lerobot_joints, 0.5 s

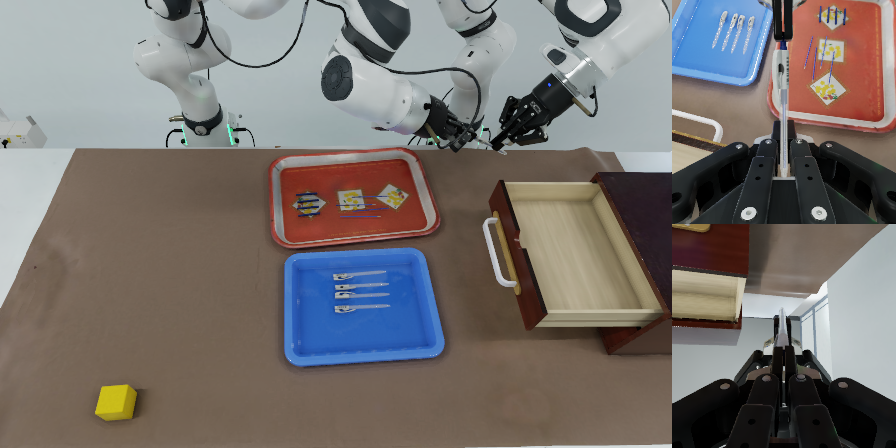R joints 25 21 27 -90 52 133 94, 411 258 300, -23 81 -55, -96 -26 1, 4. L joints 46 -42 -29 -142 -56 89 113, 391 336 257, 15 -60 -78, -97 -24 0, 8. Camera 1049 -38 875, -59 3 -81, 2 100 2
{"right_j1.pos": 25.1, "right_j2.pos": 21.4, "right_j3.pos": 26.9, "right_j4.pos": -89.8, "right_j5.pos": 52.2, "right_j6.pos": 132.5, "right_j7.pos": 94.3, "right_grip.pos": 5, "left_j1.pos": 46.2, "left_j2.pos": -41.9, "left_j3.pos": -28.7, "left_j4.pos": -142.0, "left_j5.pos": -56.2, "left_j6.pos": 89.1, "left_j7.pos": 112.6, "left_grip.pos": 10}

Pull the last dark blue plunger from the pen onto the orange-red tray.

{"right_j1.pos": 19.7, "right_j2.pos": 14.3, "right_j3.pos": 26.5, "right_j4.pos": -94.2, "right_j5.pos": 54.8, "right_j6.pos": 127.3, "right_j7.pos": 92.5, "right_grip.pos": 0, "left_j1.pos": 46.8, "left_j2.pos": -42.1, "left_j3.pos": -28.7, "left_j4.pos": -142.8, "left_j5.pos": -55.8, "left_j6.pos": 89.5, "left_j7.pos": 113.4, "left_grip.pos": 0}
